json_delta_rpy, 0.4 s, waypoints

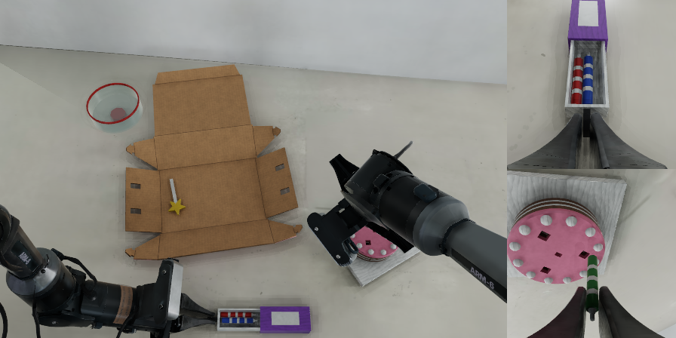R 323 -176 114, 35 -20 -92, 75 64 15, 7. L 147 67 25, 7 -80 -60, -100 -9 0, 5. Camera 21 -21 713, 51 5 -86, 9 -100 0

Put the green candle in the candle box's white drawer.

{"right": {"position": {"x": -62.5, "y": 57.4, "z": 3.2}, "rotation": {"roll": 26.8, "pitch": -13.6, "yaw": -0.6}, "grip": 0.02}, "left": {"position": {"x": 0.0, "y": -0.1, "z": 0.1}, "grip": 0.01}}
